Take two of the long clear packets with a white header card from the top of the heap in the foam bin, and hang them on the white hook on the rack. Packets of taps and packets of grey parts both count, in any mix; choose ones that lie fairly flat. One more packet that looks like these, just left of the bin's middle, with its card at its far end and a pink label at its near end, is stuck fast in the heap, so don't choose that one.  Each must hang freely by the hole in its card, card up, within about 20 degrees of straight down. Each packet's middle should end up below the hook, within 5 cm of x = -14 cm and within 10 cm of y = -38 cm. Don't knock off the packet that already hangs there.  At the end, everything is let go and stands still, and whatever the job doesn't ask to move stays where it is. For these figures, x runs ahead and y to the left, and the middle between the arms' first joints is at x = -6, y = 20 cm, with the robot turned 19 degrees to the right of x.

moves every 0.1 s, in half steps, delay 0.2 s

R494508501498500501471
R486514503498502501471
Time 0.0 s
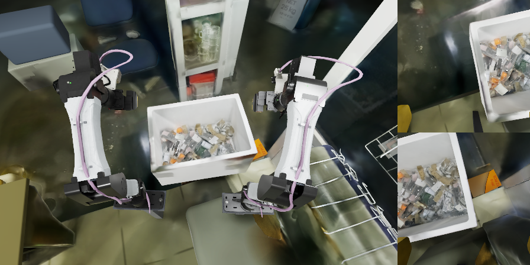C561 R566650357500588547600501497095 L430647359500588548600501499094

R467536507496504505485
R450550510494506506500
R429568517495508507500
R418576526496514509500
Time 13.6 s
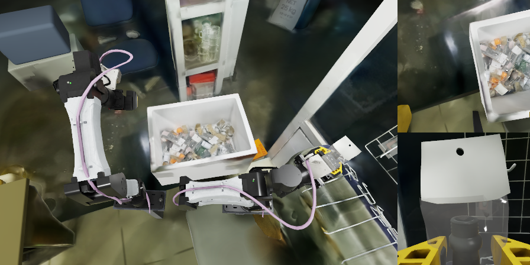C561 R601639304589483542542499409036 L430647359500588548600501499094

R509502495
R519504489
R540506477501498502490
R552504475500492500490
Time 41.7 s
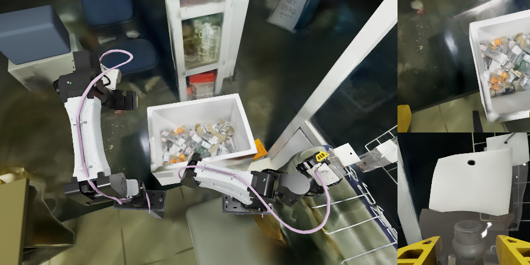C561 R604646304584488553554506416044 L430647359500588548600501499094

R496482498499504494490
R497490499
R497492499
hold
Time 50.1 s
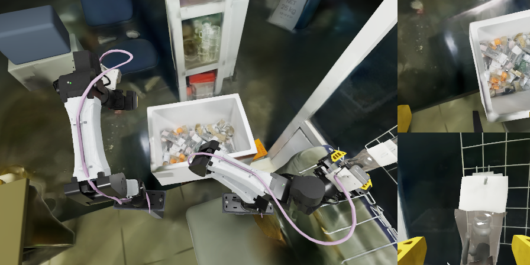C561 R611636298583484553554503416069 L430647359500588548600501499094

R494508506502496508500
R493502504
R491498505
R493496504
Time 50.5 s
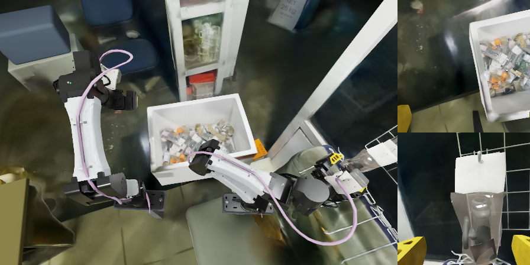C561 R612640298584489554555510417069 L430647359500588548600501499094

R496496505
hold
hold
hold
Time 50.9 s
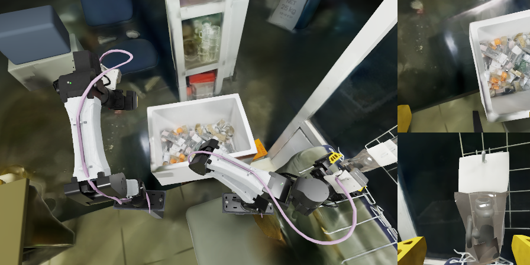C561 R611640298583490555556510417069 L430647359500588548600501499094

hold
hold
hold
hold
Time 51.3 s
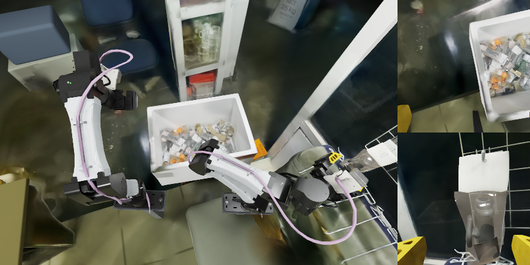C561 R611640298583490555556510418069 L430647359500588548600501499094

hold
hold
hold
hold
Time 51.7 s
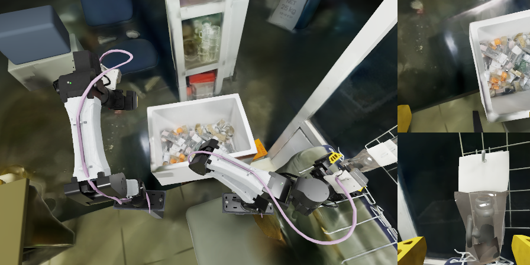C561 R611640298583490555556510418069 L430647359500588548600501499094

hold
hold
hold
hold
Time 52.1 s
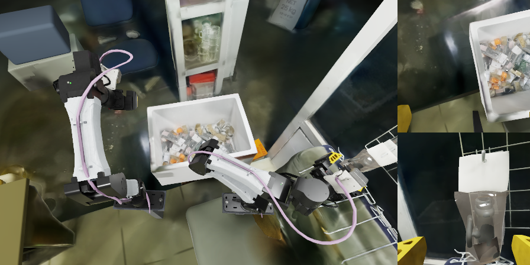C561 R611640298583490555556510418069 L430647359500588548600501499094

done
